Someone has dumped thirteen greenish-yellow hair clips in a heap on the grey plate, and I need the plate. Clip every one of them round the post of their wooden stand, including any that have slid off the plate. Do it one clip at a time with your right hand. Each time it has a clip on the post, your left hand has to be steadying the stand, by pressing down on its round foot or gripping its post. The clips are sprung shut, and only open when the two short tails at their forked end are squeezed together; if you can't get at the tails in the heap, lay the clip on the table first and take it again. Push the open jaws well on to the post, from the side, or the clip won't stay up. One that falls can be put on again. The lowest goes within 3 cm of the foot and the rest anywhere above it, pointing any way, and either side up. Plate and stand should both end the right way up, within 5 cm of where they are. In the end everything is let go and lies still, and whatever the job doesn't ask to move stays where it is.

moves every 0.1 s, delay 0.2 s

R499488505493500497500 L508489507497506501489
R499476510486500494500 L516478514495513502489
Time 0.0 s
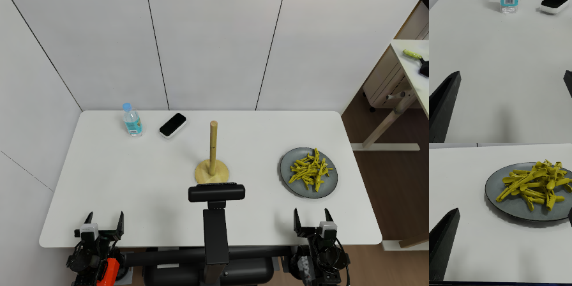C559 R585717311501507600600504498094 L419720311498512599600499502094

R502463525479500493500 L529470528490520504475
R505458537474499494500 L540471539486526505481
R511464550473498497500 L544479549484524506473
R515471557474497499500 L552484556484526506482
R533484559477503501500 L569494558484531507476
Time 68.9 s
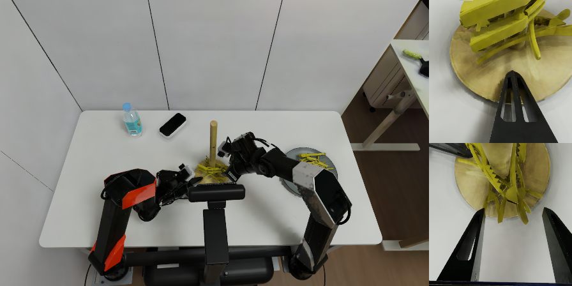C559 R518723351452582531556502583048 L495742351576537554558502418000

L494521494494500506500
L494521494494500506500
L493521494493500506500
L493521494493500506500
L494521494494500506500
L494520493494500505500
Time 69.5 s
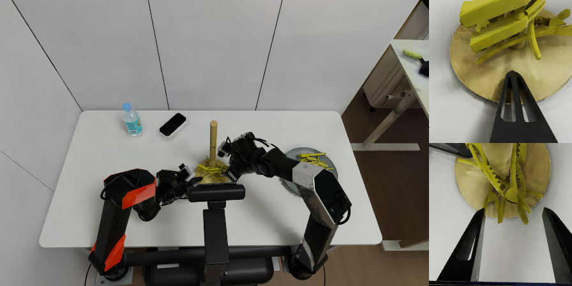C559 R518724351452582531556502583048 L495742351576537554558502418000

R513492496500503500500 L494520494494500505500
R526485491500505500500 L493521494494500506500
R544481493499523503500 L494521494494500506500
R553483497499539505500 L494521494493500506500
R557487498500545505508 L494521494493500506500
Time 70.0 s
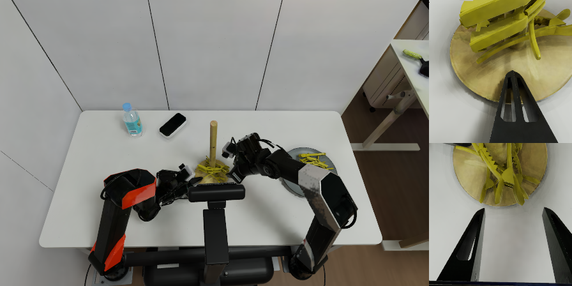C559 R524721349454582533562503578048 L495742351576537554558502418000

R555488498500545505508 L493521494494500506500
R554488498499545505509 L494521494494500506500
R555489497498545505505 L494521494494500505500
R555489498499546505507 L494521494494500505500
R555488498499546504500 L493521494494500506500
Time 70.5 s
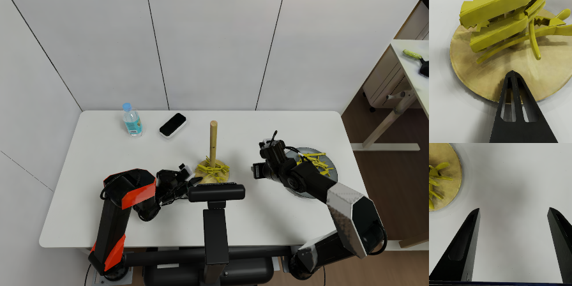C559 R553715348487581557599514503060 L495742351576537554558502418000

R554487499499546504506 L494521494493500506500
R554486499499546505500 L494522494493500506500
R554487499499546505506 L494521494494500506500
R555488498498547504505 L494521494494500506500
R555489498498546504507 L494521494493500506500
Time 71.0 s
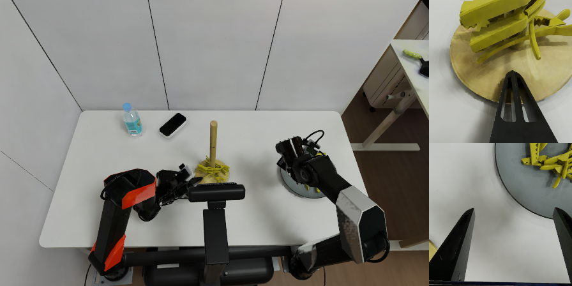C559 R579710347525583550568522430069 L495742351576537554558502418000

R554489499498546504505 L493521494493500506500
R549490499498541504505 L494521494494500506500
R542491499498535503500 L494521494494500505500
R531493499499526502500 L494521494494500505500
R523494500499518502500 L494521494494500506500
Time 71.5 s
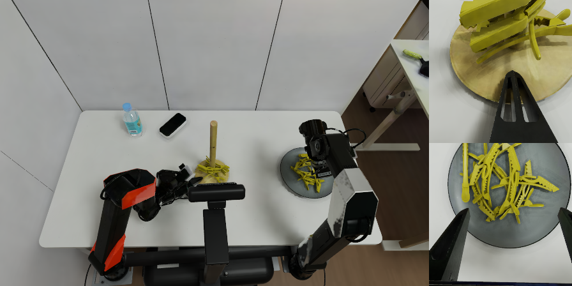C559 R602706346545587520501521402077 L495742351576537554558502418000

R512496500500509501500 L494521494493500506500
R506498500500504500500 L494521494493500506500
R501499499 L493521494494500506500
R501498499 L494521494494500506500
R501498499 L494520494494500506500
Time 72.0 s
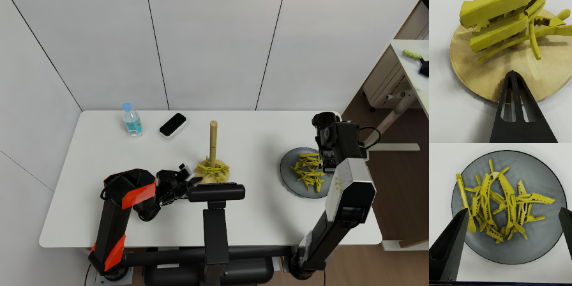C559 R608705346545588512486520403078 L495742351576537554558502418000

L494520494494500506500
L493520494494500506500
L493520494494500506500
R496512503497500509489 L493520494494500506500
R491524506493500518489 L493520494494500506500
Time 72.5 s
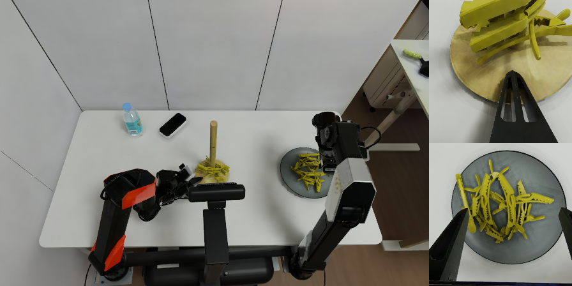C559 R608705346545588512486520403078 L495742351576537554558502418000

R489537510488501527473 L494520494494500506500
R487543512485501532478 L494520494494500506500
R489545513485501531471 L493520494493500506500
R490544512486501528482 L493520494493500506500
R494538506491501517489 L494520494494500505500
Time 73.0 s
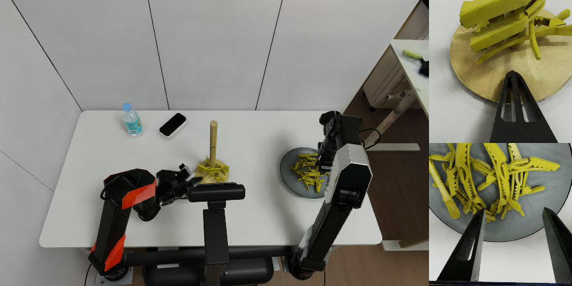C559 R601721351501600495482495402040 L495742351575537554558502418000

R499532502496500507500 L494520493494500505500
R499524499 L494521494494500505500
R499520498 L494521494494500506500
R499512498 L494521494494500506500
R499505499 L494521494494500506500
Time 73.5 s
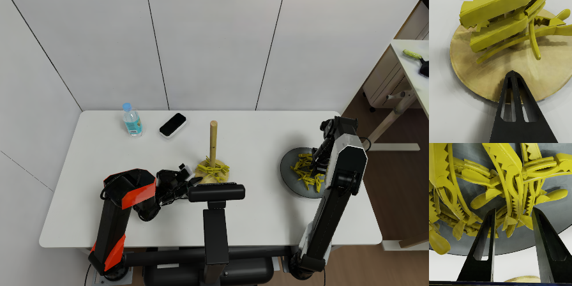C559 R599735352486598487483484403029 L495742351576537554558502418000

R500501500500500500470 L493521494494500506500
R500500500500500500470 L493521494494500505500
R500500500500499500483 L493522494494500506500
R500500500500499500487 L494522494493500506500
R500500500500500500487 L494522494493500506500
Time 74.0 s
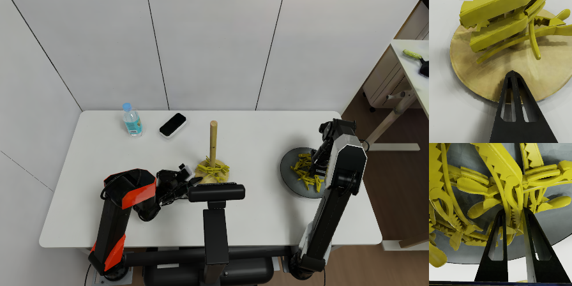C559 R599736352486598486483484403013 L495742351576537554558502418000

R500500500500500500487 L494522494493500506500
L494521494494500506500
L494521493494500506500
L494521494493500506500
L493521494493500506500
L493521494494500506500
L494521494494500506500
L494521494494500506500
L494521494494500506500
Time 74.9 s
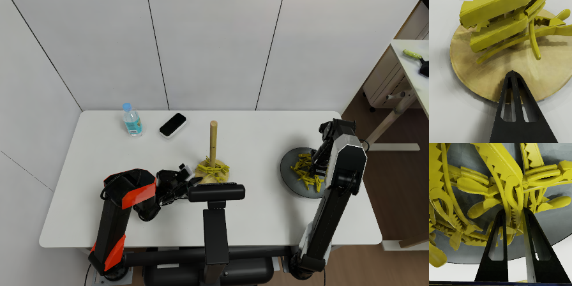C559 R599736352486598486483484403013 L495742351576537554558502418000

R499487500 L493521494494500506500
R499473500 L493521494494500506500
R481473497504486503490 L493520494494500506500
R463480493506473506490 L494521494494500506500
R445492486506464508490 L494521494493500506500
R440502483507460509490 L493521494493500506500
R437507482507458509490 L493520494494500505500
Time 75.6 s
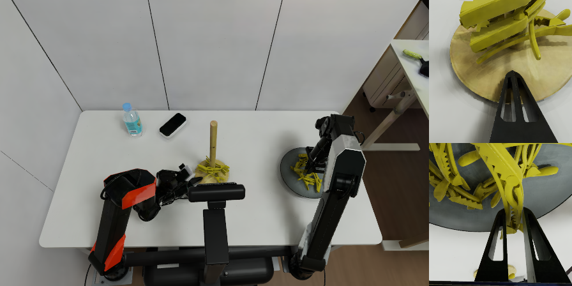C559 R588728349483598487514489402013 L495742351576537554558502418000

R437507481507459509490 L494520493494500505500
R437507482507458509490 L494520493494500506500
R437508482507458509490 L494521494494500506500
R441509483506461508490 L493521494494500506500
R444510483505463507490 L493521494494500506500
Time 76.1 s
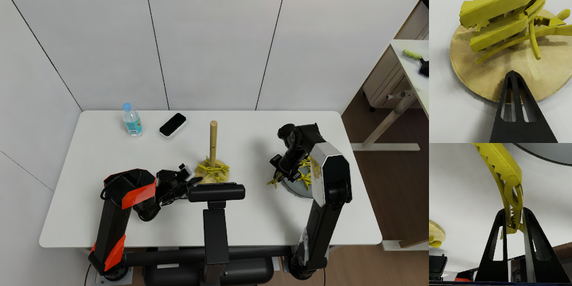C559 R561731342478597486572506430013 L495742351576537554558502418000

R463519488503475505490 L493521494493500506500
R478528492501486503490 L494522494493500506500
R494527495500495501490 L494522494494500506500
R497522497 L494521494494500506500
R500512498499500500534 L494521494494500505500
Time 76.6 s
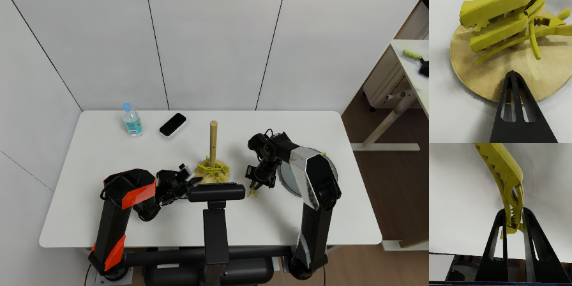C559 R543740337476596483593518469013 L495742351576537554558502418000

R500505498499500500534 L494521494494500506500
R499502499500500500527 L494522494494500506500
R499501500500500500508 L493522494493500506500
L493522494493500506500
L494522494493500506500
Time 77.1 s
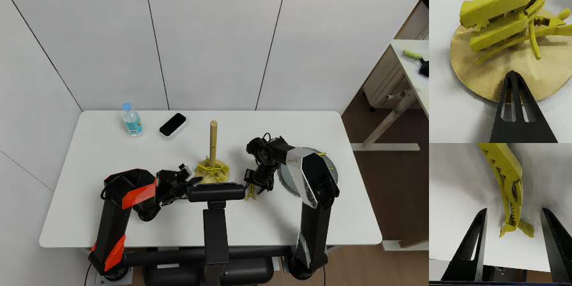C559 R543743337476596483593518469045 L495742351576537554558502418000

L494522494493500506500
L494521494494500506500
L494521494494500506500
L494521494493500506500
L494521494493500506500
L493521494494500506500
L494521494494500506500
L494521494494500506500
L493521494494500506500
R500487499503499499500 L493521494494500506500
R500473498507498498500 L493521494494500505500
R499478496525494493500 L494521494494500505500
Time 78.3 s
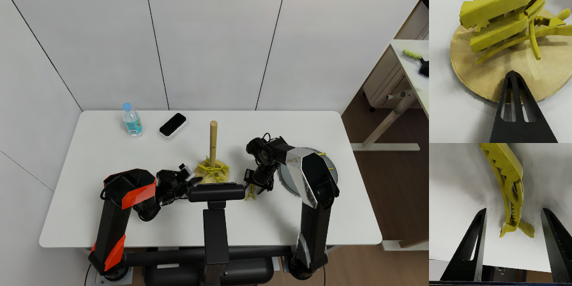C559 R542742336477596482594517470045 L495742351576537554558502418000

R498490494540491489500 L494521494493500506500
R496499484543488488500 L494521493493500506500
R496502482542488488500 L494521494494500506500
R497503483537489490500 L494521494494500506500
R497504484531489491500 L493521494494500506500
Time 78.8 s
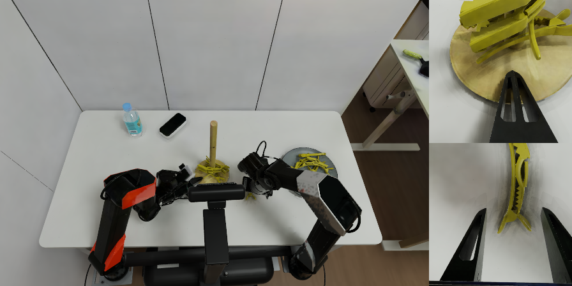C559 R542737335495591541599510491045 L495742351576537554558502418000

R499503489523493493500 L493521494494500506500
R499503491516494495500 L494521494493500506500
R500502496508497498500 L494521494493500506500
R500501497 L494521494494500505500
L494521494494500505500
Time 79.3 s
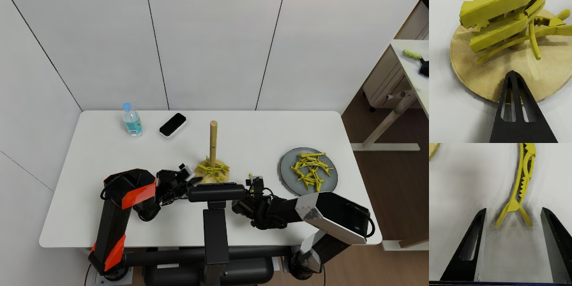C559 R541739331497571570600501504045 L495742351576537554558502418000

L494521494494500506500
L494521494494500506500
L493521494493500506500
L493521494493500506500
L494521494493500506500
L494521494494500506500
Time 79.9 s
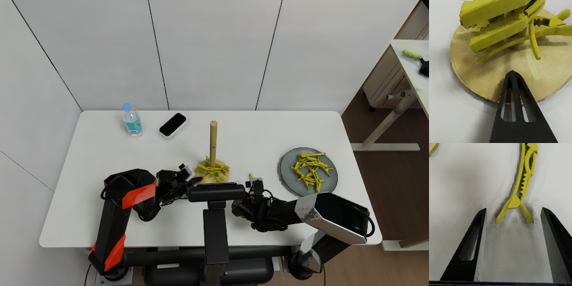C559 R541739331497571570600500504045 L495742351576537554558502418000

L494521494494500506500
R501506502 L494521494494500506500
R502513504499501500500 L494521494494500506500
R503516503 L493521494494500506500
R503515500 L493520494494500506500
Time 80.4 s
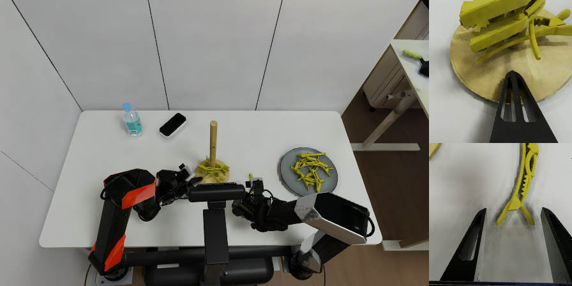C559 R541740332497570571600502503045 L495742351576537554558502418000

R501509499 L493521494493500506500
R501504499 L494520494494500506500
R500501500500500500460 L494520494494500505500
R500501500500500500460 L494520494494500505500
R500501500500500500467 L494520494494500506500
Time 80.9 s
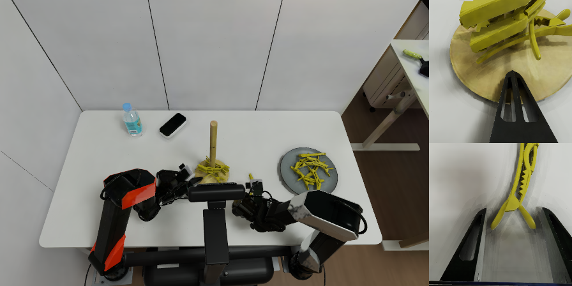C559 R542744332498571571600501503039 L495742351576537554558502418000

R500501499500500500477 L494521494494500506500
R500501500500500500477 L494521494493500506500
R500501500500500500477 L493521494494500506500
L493521494494500506500
L494521494494500505500
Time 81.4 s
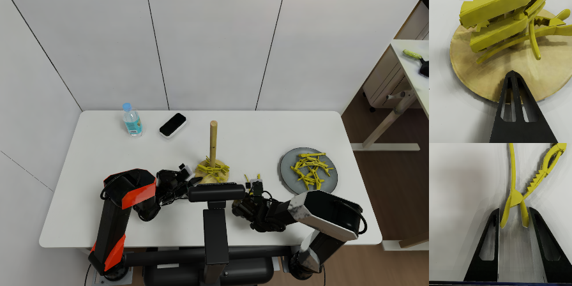C559 R541744332497571571600501502023 L495742351576537554558502418000

L494521494494500505500
L494521494494500506500
L494521494493500506500
L494521494493500506500
L493521494494500506500
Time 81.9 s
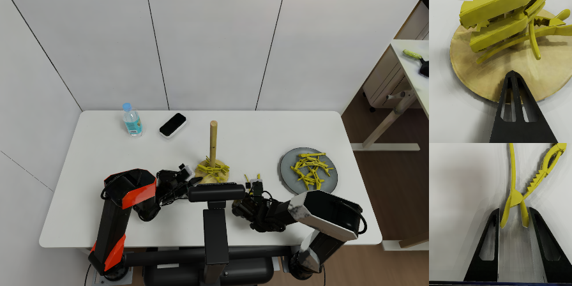C559 R541744332497570571600501502023 L495742351576537554558502418000

L494521494494500506500
L494521494494500506500
R500487499 L494521494494500506500
R500474500 L493520494494500506500
R499460501 L493520494493500506500
R495450503502500504490 L493521494493500506500
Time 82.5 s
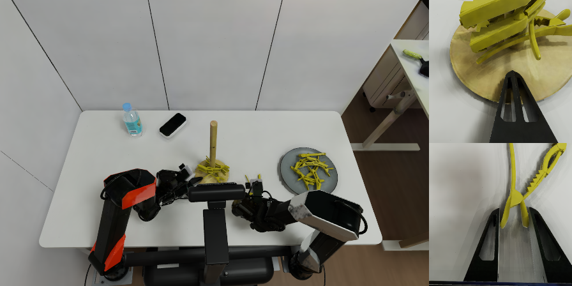C559 R543742331500572569600497503023 L495742351576537554558502418000

R492451504502490503490 L494520494494500505500
R488454506502480503490 L494520493494500505500
R488467508502470504490 L494521493494500505500
R487478510502464504490 L494521494494500506500
R489485511502463503490 L493521494494500506500
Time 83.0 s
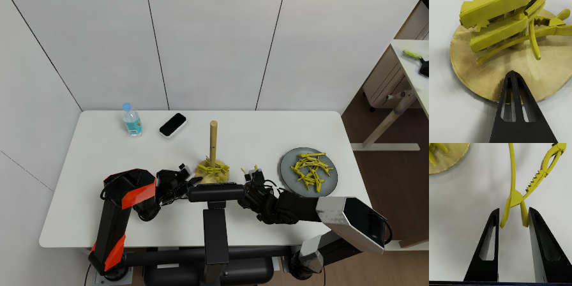C559 R538724332479573565595498532023 L495742351576537554558502418000

R491487511502464502490 L493521494494500506500
R489489514502471502490 L493522494493500506500
R486490518502478502490 L494522494493500506500
R485496517501489501490 L494522494493500506500
R486498516 L494522494494500506500
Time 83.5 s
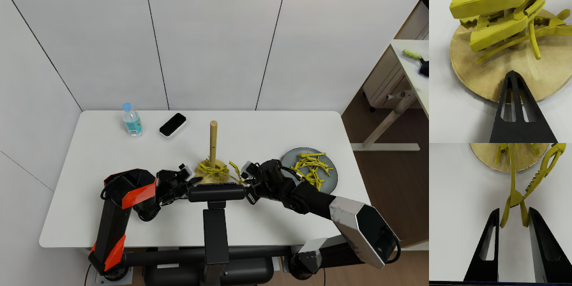C559 R530720335443572541558499582023 L495742351576537554558502418000

R491497510 L494522494494500506500
R495495506 L494522494493500506500
R499494503 L494522494493500506500
R499493503 L494522494493500506500
R499493503 L494521494494500506500
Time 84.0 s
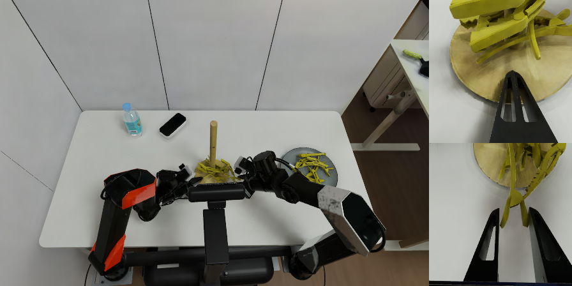C559 R527721338443573538556500583023 L495742351576537554558502418000

R499493503 L494521494494500506500
R500495502 L493521494493500506500
R500497501 L493521494493500506500
L494521494494500506500
L494521494494500506500
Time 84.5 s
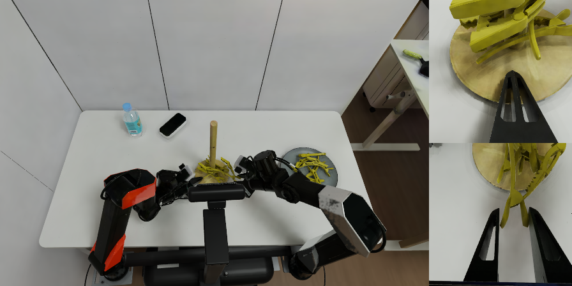C559 R527720339442571540556499583023 L495742351576537554558502418000

L494521494494500506500
R489499505 L493521494494500506500
R477499511500500499490 L493521494493500506500
R471501514 L493521494494500506500
R471503514 L494520494494500505500
R478503512 L494520493494500505500
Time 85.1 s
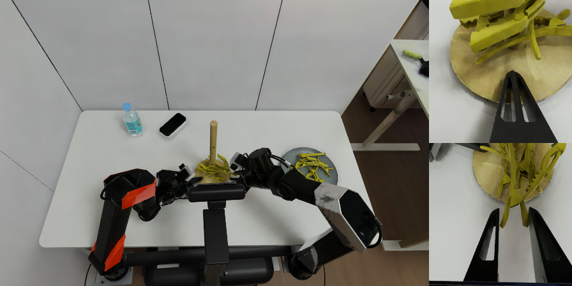C559 R520718342442571541557498582023 L495742351576537554558502418000

R483502510 L494521493494500506500
R492503505 L494521494494500506500
R497502502 L493521494493500506500
R500502500499500499526 L493522495493500506500
R500502500499500499526 L494522494494500506500
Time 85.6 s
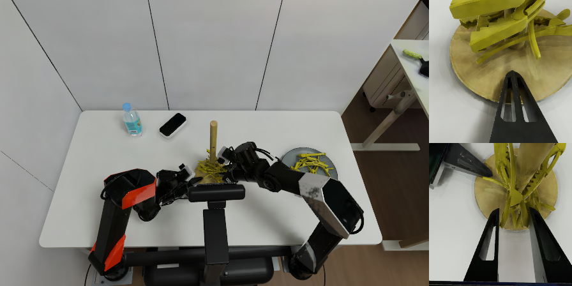C559 R513719346442571541556498583023 L495742351576537554558502418000

R500503500499500499522 L494521494494500506500
R500503499499500499505 L494521494493500506500
R501502499 L493521494494500506500
L494521494494500506500
L494521494494500505500
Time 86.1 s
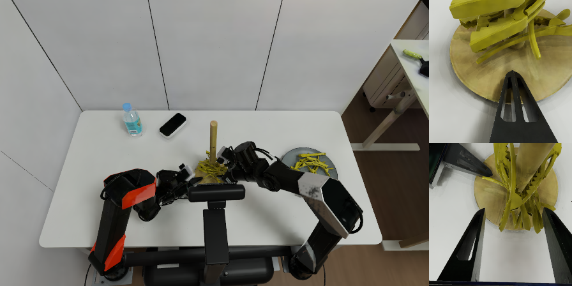C559 R513719347443572540556498583048 L495742351576537554558502418000

L493521494494500505500
L493521494494500506500
L494521494493500506500
L494522494493500506500
L494522494493500506500
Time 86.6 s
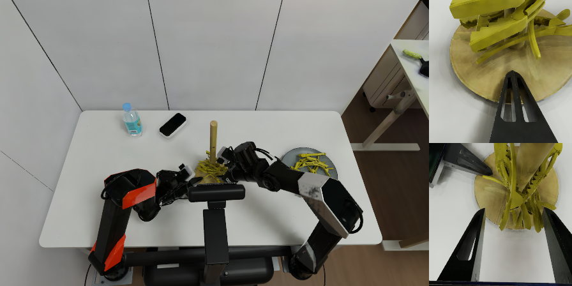C559 R514719346443572540556499583048 L495742351576537554558502418000

L494521493494500506500
L494521494494500506500
L494521494493500506500
R511494493500502500500 L493521494493500506500
R522487486500505501500 L493521494494500506500
R544490497500522504500 L494521494494500506500
R561498512499537506500 L494521494493500506500
R569507520499544506493 L494521494494500506500
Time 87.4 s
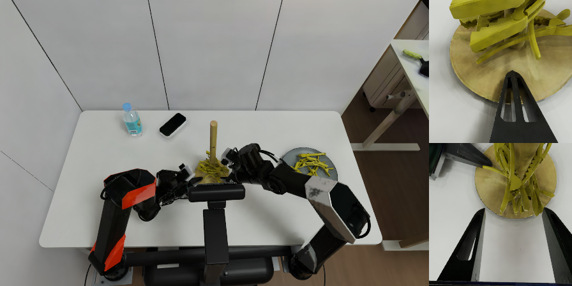C559 R521716344447571546566501575048 L495742351576537554558502418000

R569508522499545506493 L494521494494500506500
R569508522499545507492 L494520494494500505500
R569507522499545507500 L493520494494500505500
R570508522499546506495 L493521494494500506500
R570508522498546506500 L494521494494500506500
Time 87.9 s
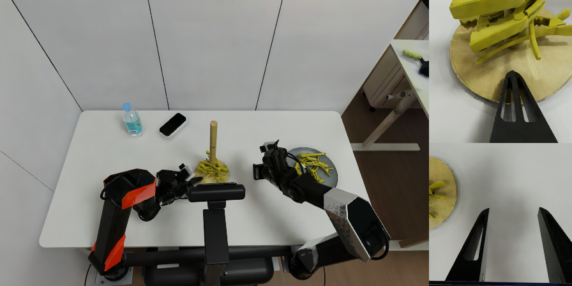C559 R555719355487569572599513505039 L495742351576537554558502418000

R570510522497546506494 L494521494493500506500
R569509523498546506500 L494521494493500506500
R569509523498546506494 L494521494494500506500
R569509523498546506500 L494521494494500506500
R569508523498545506494 L493521494494500505500
